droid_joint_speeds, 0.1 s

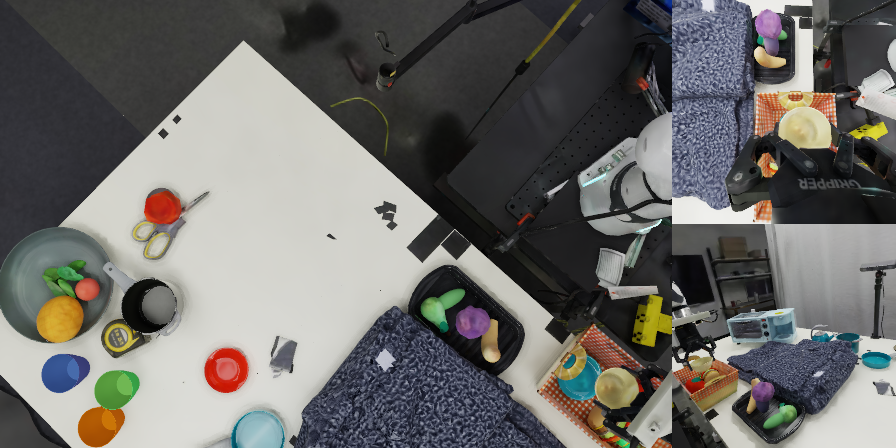R joints 19 3 22 -146 -26 129 -29, 320 193 147, 0 -43 -90, -100 -1 0, 81. Camera 551 -309 1215, -10 -9 -99, -67 74 0

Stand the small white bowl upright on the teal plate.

[0.02, 0.30, -0.07, 0.06, -0.25, 0.16, 0.22, 0.53]
